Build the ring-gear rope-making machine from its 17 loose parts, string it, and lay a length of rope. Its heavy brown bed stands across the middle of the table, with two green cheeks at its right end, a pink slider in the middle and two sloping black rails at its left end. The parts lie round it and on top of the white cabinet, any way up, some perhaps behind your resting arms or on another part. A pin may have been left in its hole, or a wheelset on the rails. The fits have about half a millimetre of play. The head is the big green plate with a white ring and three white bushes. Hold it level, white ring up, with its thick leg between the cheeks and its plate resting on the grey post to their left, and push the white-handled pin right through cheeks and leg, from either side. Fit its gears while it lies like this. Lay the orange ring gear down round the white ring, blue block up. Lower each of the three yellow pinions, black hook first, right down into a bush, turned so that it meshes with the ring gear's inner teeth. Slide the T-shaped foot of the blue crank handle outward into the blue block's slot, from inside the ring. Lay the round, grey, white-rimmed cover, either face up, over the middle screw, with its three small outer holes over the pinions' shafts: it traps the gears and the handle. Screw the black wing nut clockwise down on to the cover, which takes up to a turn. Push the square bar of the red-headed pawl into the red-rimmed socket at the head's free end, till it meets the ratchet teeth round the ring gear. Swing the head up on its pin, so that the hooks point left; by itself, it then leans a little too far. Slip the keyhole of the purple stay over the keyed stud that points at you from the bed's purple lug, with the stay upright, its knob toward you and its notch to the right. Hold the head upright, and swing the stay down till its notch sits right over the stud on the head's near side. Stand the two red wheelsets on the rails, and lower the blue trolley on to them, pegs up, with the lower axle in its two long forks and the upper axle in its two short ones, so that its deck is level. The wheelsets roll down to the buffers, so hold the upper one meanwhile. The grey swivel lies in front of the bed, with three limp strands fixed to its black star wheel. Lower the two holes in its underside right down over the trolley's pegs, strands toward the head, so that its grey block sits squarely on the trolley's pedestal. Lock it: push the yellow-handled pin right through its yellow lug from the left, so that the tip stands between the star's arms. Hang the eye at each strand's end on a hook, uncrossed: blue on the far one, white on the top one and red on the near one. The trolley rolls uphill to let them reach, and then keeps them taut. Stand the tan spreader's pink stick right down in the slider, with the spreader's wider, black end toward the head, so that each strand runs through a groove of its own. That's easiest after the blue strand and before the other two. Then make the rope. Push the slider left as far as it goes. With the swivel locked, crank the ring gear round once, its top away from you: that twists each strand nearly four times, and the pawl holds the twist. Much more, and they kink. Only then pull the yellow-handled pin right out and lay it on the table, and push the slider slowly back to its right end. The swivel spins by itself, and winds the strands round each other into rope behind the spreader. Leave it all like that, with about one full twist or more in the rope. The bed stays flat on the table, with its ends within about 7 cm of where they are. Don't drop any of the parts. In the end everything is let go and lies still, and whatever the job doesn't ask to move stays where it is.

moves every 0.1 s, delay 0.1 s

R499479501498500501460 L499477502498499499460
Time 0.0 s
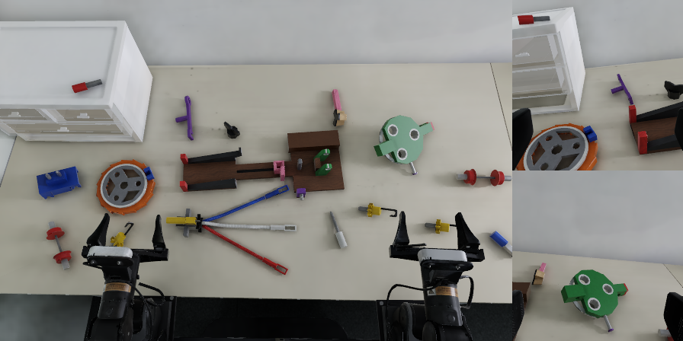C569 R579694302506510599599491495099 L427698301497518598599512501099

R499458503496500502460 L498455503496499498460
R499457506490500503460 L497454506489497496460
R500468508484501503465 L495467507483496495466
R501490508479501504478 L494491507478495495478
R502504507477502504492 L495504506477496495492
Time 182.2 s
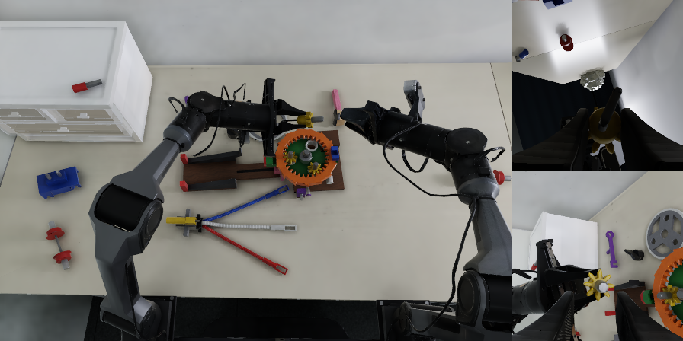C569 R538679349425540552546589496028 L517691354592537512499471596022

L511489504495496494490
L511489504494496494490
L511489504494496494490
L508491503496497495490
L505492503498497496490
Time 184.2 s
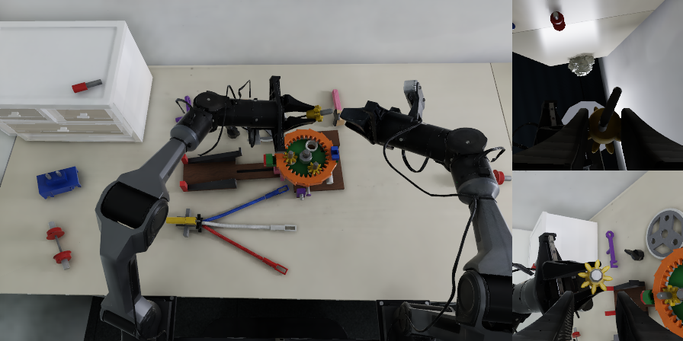C569 R537679349425540552545589496028 L522688355594530514492481598022

R487508511
R489507511
R491506510
R492505509
R493504508
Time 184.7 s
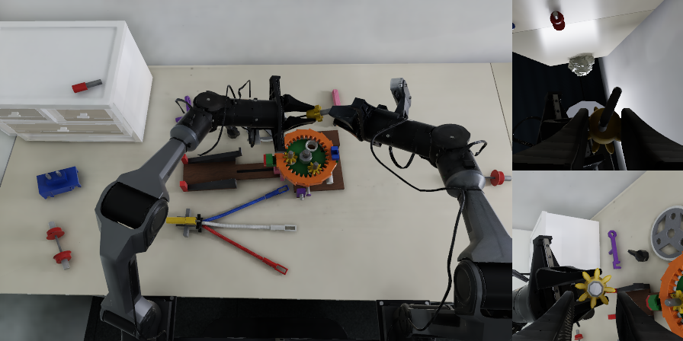C569 R532682352424540552544590495028 L522687355594530514492481598022

R495503507
R495503506502500500500
R495503506
R495503506
R497502504
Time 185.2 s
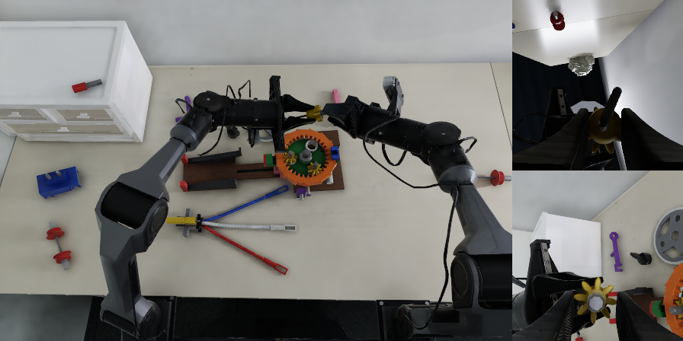C569 R529683354424539552543590496028 L522687355594530514492480598022

R499501503
R500501502
hold
R501501502
hold
hold
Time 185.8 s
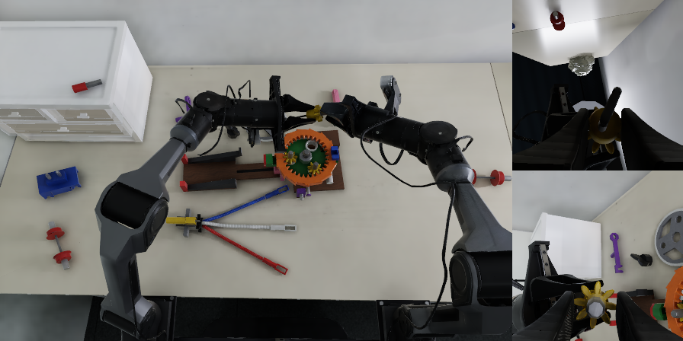C569 R528684355424539552544590497028 L522687355594530514492480598022

R501500500501500499471
R500500500500500499471
R500500500500500500486
R500500500500500500488
R500500500500500500488
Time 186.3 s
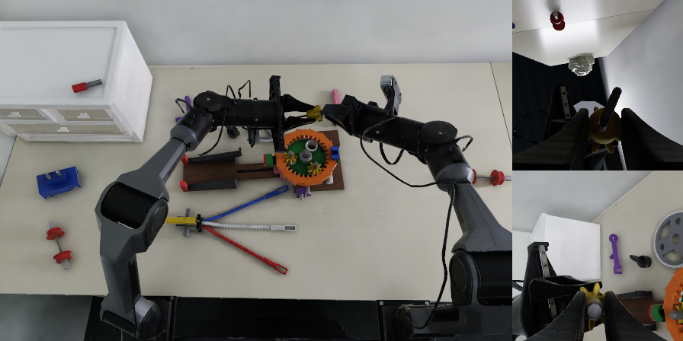C569 R529684355424539552544590497012 L522687355594530514492480598022

R500500500500500500488
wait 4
L500500500500500500514
L500500500500500500514
L500500500500500500512
hold
hold
hold
